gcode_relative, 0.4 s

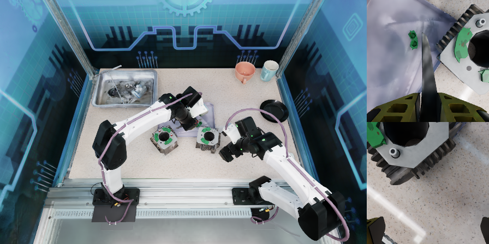R 191 -200 124, 34 26 -90, 64 -77 2, 92. L 295 -27 155, 23 -31 -92, -86 -51 -4, 17. Camera -169 2 960, 50 1 -86, 0 -100 -1

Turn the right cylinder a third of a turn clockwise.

T1 G91 G1 X21.4 Y-12.9 Z-2.9 A0.6 B0.1 C16.8 S93.0
T2 G91 G1 X0.0 Y0.0 Z0.0 A0.0 B0.0 C0.0 S0.0
